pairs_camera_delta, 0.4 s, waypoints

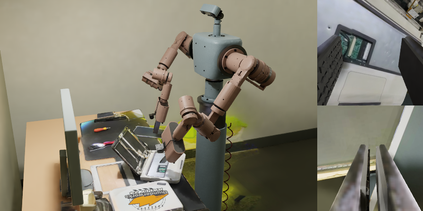R -17 145 1981, -24 91 33, -11 -37 92, 4. L 15 232 1588, -33 56 76, -18 -83 52, 43. Camera 873, 0 -94 -34

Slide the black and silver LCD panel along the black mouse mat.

R: position x=+80 y=+34 z=-18 rotation rx=+2.1 ry=-3.6 rz=-7.4 grip=-1 | L: position x=+0 y=+0 z=+0 rotation rx=+0.0 ry=-0.1 rz=+0.0 grip=-1
